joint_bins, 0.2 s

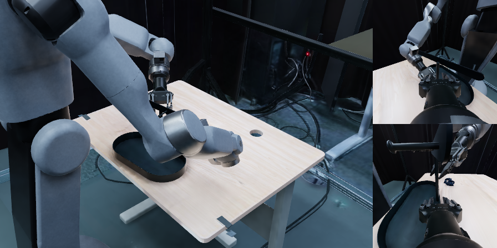R joints -39 69 -23 44 15 27 -65, 394 4 18, -11 90 -41, 99 12 0, 39. L joints 11 -65 59 -48 -37 -28 80, 387 0 120, -52 -67 -53, -79 61 1, 36. Camera -279 -893 816, 56 64 -53, 75 -66 0

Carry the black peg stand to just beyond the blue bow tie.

127 121 130 134 131 127 124 100 127 129 127 138 124 120 138 91
